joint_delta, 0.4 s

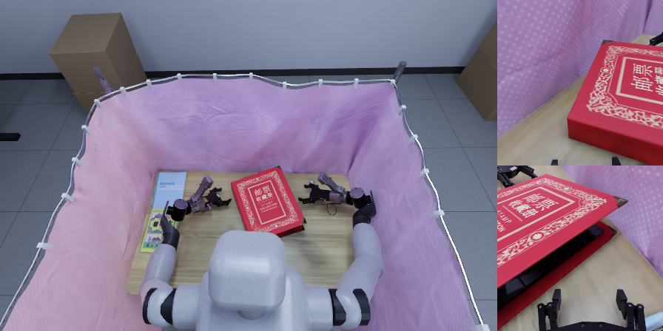R joints 39 32 -28 -36 17 -10 69, 555 -236 36, 38 80 -47, 90 -43 0, 71. L joints -19 25 16 -70 -7 16 -45, 549 148 27, 55 -67 -50, -77 -64 0, 71. Camera -123 -12 1240, 57 3 -82, 1 -100 -3

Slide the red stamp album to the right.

R481504502462503520483500 L492495504507503504500500
